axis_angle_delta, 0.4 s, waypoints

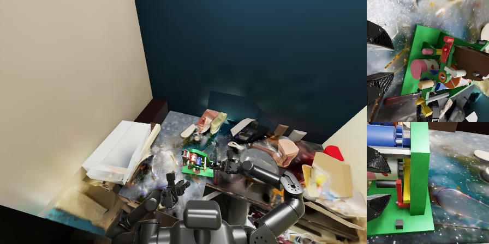R 501 -138 95, 39 62 -68, -13 -70 -71, 34. L 357 56 135, 65 -45 -62, -19 -88 44, 37. Camera -75 76 1192, 70 -1 -71, -2 -100 0

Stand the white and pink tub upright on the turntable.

right position: 0.0 0.0 0.0; rotation: 0.76 -0.61 -0.22 0.1; gripper: 3.6
left position: -0.5 2.8 0.7; rotation: 0.34 0.84 -0.43 4.9; gripper: 3.7
